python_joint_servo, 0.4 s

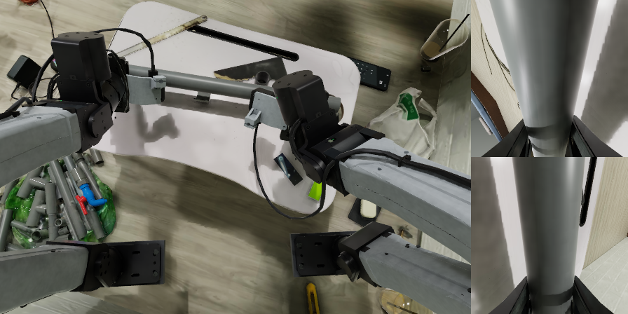R joints 28 79 27 0 27 -60, 307 -156 58, 70 -14 -70, 69 -14 71, 33. L joints -7 91 35 12 -12 94, 384 218 56, 72 12 -68, -69 15 -71, 33. Camera 74 -4 569, 22 -3 -97, -4 -100 2
right.servo_j([0.484, 1.370, 0.475, -0.007, 0.467, -1.055])
right.gripper.move(0.033)
left.servo_j([-0.124, 1.589, 0.610, 0.209, -0.207, 1.634])
left.gripper.move(0.033)

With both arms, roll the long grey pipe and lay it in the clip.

right.servo_j([0.492, 1.493, 0.409, 0.184, 0.484, -1.050])
right.gripper.move(0.022)
left.servo_j([-0.120, 1.698, 0.551, 0.399, -0.206, 1.637])
left.gripper.move(0.023)
